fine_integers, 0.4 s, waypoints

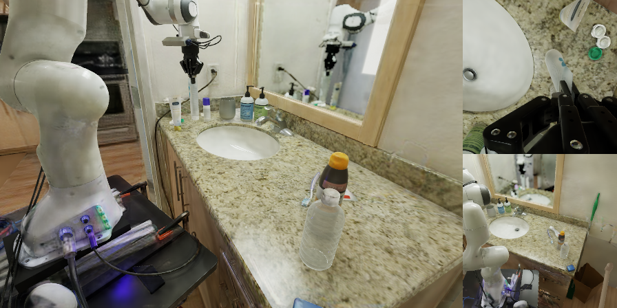R 581 287 217, 1 0 -100, -6 100 0, 5. Camera -97 -567 382, 67 60 -45, 67 -74 1
58077,28744,21689,-924,31322,-51,546

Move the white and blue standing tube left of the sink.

58124,32054,21587,-1759,31387,65,0
